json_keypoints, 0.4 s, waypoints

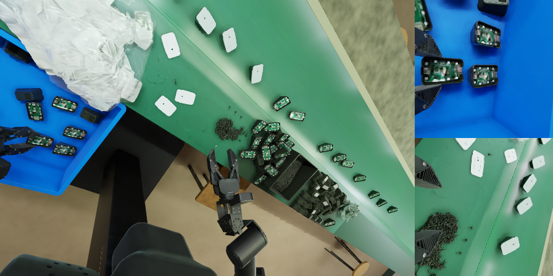R 277 -121 105, 64 37 -67, 50 -86 1, 63. L -73 397 -83, 6 -54 -84, -99 -12 0, 42. Camera 350 312 714, -9 -50 -86, 60 -72 35
{"right": {"points": [200.0, -164.5, 186.5, 256.2, -84.9, 105.1, 297.7, -156.4, 105.8]}, "left": {"points": [-80.5, 461.1, 18.1, -103.7, 392.8, -82.7, -42.5, 400.2, -82.9]}}

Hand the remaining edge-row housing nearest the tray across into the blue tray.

{"right": {"points": [197.7, -164.0, 184.0, 253.0, -84.1, 102.4, 294.8, -155.7, 102.6]}, "left": {"points": [-79.3, 461.3, 17.5, -81.9, 395.6, -83.4, -62.0, 397.9, -83.4]}}
